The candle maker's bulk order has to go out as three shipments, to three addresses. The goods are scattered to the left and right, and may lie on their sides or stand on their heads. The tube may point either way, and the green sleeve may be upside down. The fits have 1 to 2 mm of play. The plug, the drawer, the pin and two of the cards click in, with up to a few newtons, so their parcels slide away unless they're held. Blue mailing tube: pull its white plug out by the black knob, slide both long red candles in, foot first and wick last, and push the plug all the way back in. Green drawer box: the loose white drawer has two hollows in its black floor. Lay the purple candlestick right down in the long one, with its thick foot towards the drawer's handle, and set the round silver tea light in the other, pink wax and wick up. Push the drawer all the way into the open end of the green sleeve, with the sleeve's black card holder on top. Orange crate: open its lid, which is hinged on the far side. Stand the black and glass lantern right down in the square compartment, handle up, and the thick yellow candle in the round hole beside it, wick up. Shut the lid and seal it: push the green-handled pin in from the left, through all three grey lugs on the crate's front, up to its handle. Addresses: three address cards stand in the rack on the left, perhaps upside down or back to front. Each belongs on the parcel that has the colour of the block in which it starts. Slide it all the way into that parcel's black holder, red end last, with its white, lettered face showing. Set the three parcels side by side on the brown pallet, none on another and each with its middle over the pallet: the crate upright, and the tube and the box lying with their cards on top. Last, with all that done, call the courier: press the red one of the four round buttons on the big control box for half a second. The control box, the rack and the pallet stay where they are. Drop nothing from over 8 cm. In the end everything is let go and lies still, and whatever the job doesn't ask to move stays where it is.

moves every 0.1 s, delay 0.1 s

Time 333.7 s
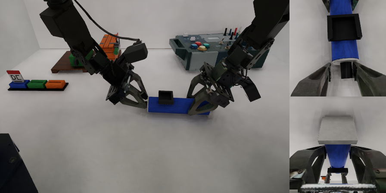C536 R529580340451587504508500600044 L499576343568573494489502401031

L474478502
L473478501
L473482500500492500500
L473486502500484499500
L467490504500479499500
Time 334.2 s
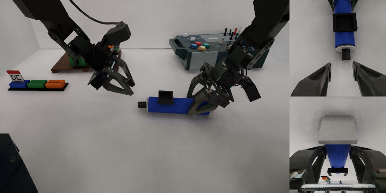C536 R529580340451587504508500600044 L489566345569572501498503400031

L460493506499477500500
L470497504499484500500
L470499504499486500500
L466500503499484499500
L467500504499485500500
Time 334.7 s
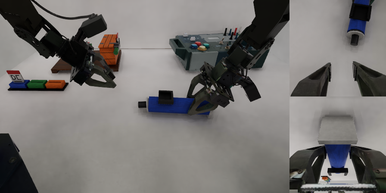C536 R529579340451587504508500600044 L475563348568571519523504403032

L464501504499485500522
L462500504499484500522
L465501503498485499511
L464500504499485499500
L462500504499484499500
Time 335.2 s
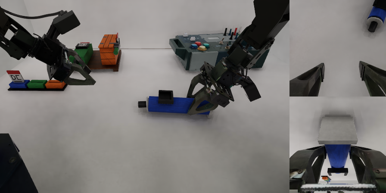C536 R529579340451587504508500600044 L460561352562570534544504410052

L464501502499485499500
L463502503499485499500
L462502504499484499500
L464502503499485499500
L464502503499485499500
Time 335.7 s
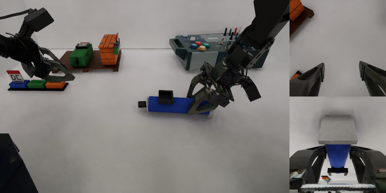C536 R529579340451587504508500600044 L443560355553570549564505423053

L461502504499484498500
L464502503499485498500
L463503505499484498500
L461503506498484498500
L463503507498485498500
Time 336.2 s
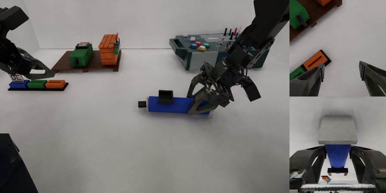C536 R529579340451587504508500600044 L427559358542568560579504439053

L462505506498484498500
L461506506499483499500
L465506505499484499500
L463507506499483498500
L461507507499483498500
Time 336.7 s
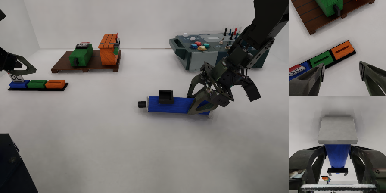C536 R529579340451587504508500600044 L412559361528568568591504459053

L467507505499485498500
L470507504499486498500
L473508504498486498500
L475508503499487498500
L478508502499489498500
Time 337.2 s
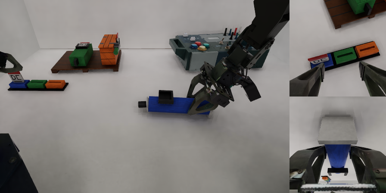C536 R529579340451587504508500600044 L400559364516567572597503476053

L486508500499492498500
L488508501499492499500
L490509501498492499500
L490509501498492499500
L491509501499493499500
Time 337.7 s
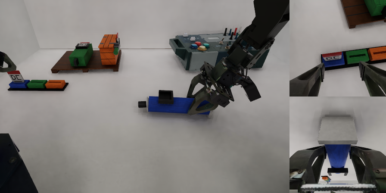C536 R529579340451587504508500600044 L394560365506567574600501491053

L492510501499493499500
L493510501499493499500
L495508501499496499500
L499507500
L499507499
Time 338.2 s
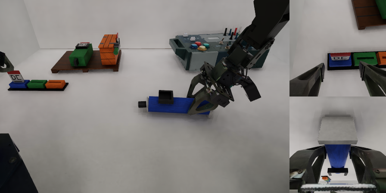C536 R529579340451587504508500600044 L391561366501566575600501498053

L500507498
L500507498
L500506498
L500505498
L501503499
hold
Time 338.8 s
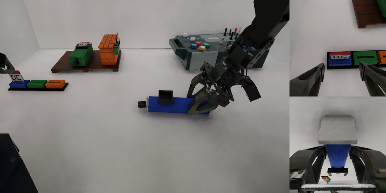C536 R529579340451587504508500600044 L391563365501567574600500498053

hold
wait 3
L500502502
L499504504
L500504505
L501504505
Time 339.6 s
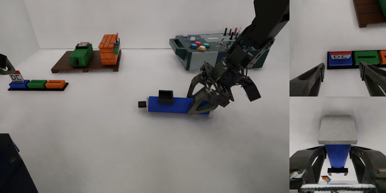C536 R529579340451587504508500600044 L391564366501567574600500498053

L501504506
L500506506
L500505506
L501505506
L501505506
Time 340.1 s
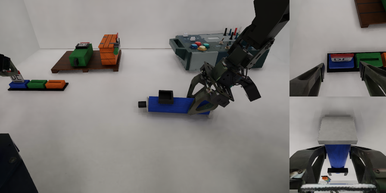C536 R529579340451587504508500600044 L391566368501567574600500498053

L501505506
L501504506
L501505506
L501505506500500501500
L500504507
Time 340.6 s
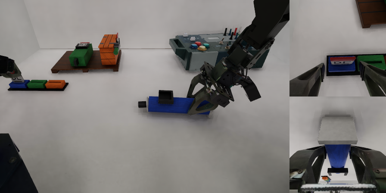C536 R529579340451587504508500600044 L391569371501568574600501498053

L501504506
L501503504
hold
hold
hold
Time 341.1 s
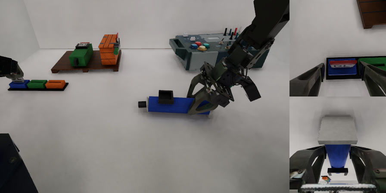C536 R529579340451587504508500600044 L391570372500568574600501498053

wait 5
L500500499499500499475
L502500497499500499475
L502494497500499500486
L500486499501500500490
L501482499501500500490
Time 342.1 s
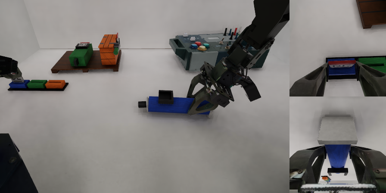C536 R529579340451587504508500600044 L391570372501568573600501498039

L500482498500500500490
L500479499
L500476500
L506484497494495496490
L512491494489491491490
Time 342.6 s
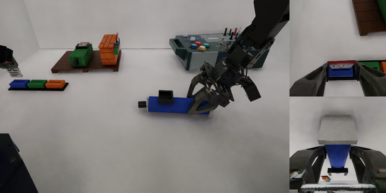C536 R529579340451587504508500600044 L391561372500569572600498501039

L522495492487490489490
L527496491486490490490
L529497490487491491490
L530499488487493493490
L530501487488493493490
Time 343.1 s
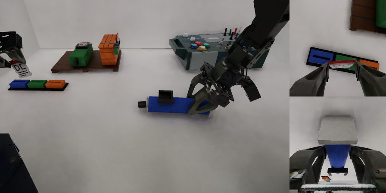C536 R529579340451587504508500600044 L402560370503581559596481520039

L530501487489494493490
L531500486489494493494
L533501485488493493500
L536501484487493492500
L500500500500500500500
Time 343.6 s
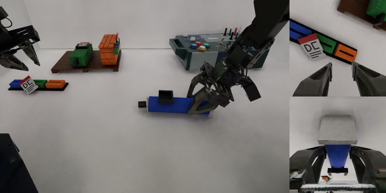C536 R529579340451587504508500600044 L416560365509589545587471539028

L500500500500500500500
L496501498499494499500
L501501498498497499500
hold
hold
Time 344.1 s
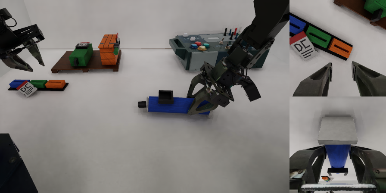C536 R529579340451587504508500600044 L419560365511590543586470541028

hold
hold
L489499501498494497500
L480499501495489494500
L469502500493487492500
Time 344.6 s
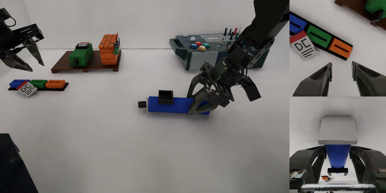C536 R529579340451587504508500600044 L417560365512590542582468547028

L462506500492486491500
L462510500492487491500
L466512500493488492500
L474511500495491494500
L481513500496492496527
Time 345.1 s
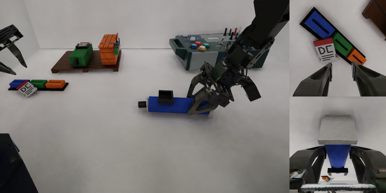C536 R529579340451587504508500600044 L404563365516592535569464563028

L487514501497494497527
L489513501498495497516
L492511500498496497500
L492510500498496498500
L493509500498497498500
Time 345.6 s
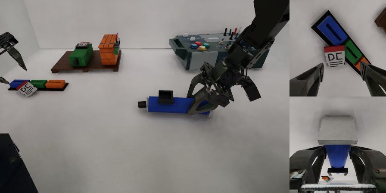C536 R529579340451587504508500600044 L399568365518593532561464570055

L493508500499497498500
L493508500499497498500
L493507500499497499500
L495504500
L496502500
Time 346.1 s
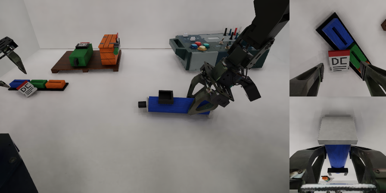C536 R529579340451587504508500600044 L398571365519593532559464572055

L496500499
L496500499
L497501499
L497501499
L497500500
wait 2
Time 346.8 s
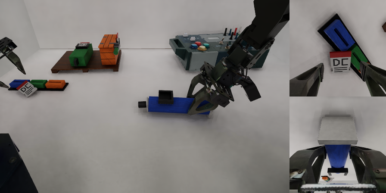C536 R529579340451587504508500600044 L397571365519593532558464573055

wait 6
L502502499499499501500
L504505498
L506507497498500502500
L508506497
L507506500
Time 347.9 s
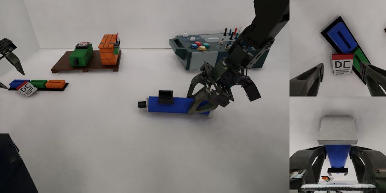C536 R529579340451587504508500600044 L396572365516594531557466575055

L506507501
L504508503500501500500
L503504505
L503504505
L504506504
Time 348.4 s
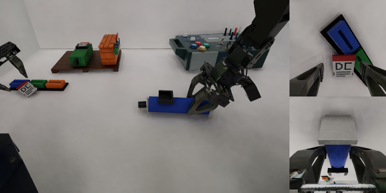C536 R529579340451587504508500600044 L397575365516594530556466575055

L504507505
L505507505
L505507505
L504507504
L503504504
